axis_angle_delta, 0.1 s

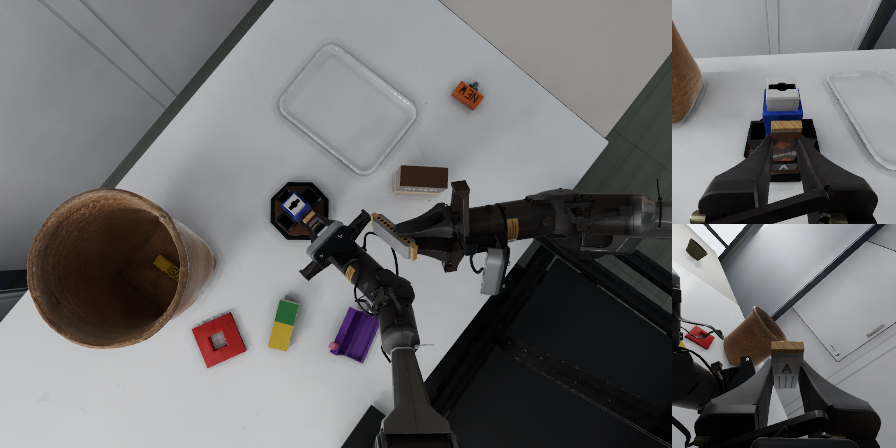R 274 -39 321, 67 74 1, 49 -45 75, 26. L 409 22 99, 86 -9 -49, -11 -99 -2, 26. Camera 335 44 938, 5 -6 -100, -77 -64 0

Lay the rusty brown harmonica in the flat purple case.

right position: 0.0 0.0 0.0; rotation: 0.45 0.68 -0.58 0.1; gripper: 0.0
left position: -0.9 -0.3 3.0; rotation: -0.88 0.21 -0.43 2.3; gripper: 0.0
